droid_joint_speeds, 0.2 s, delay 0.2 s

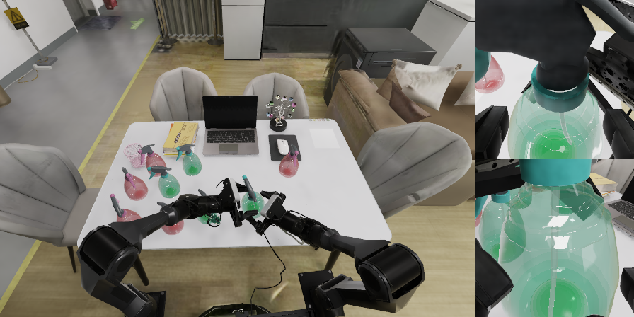R joints 21 78 -20 -37 -44 14, 275 -86 153, 65 69 -32, 76 -62 19, 89. L joints -37 99 -55 76 -36 -50, 275 -63 190, 25 -90 -35, -97 -21 -15, 71. Camera -115 0 864, 66 -3 -75, -5 -100 0

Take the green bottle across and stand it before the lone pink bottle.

[-0.01, 0.00, -0.02, -0.02, 0.02, 0.01, 0.01, 0.00, 0.00, 0.00, 0.00, 0.00, 0.00, 0.47]
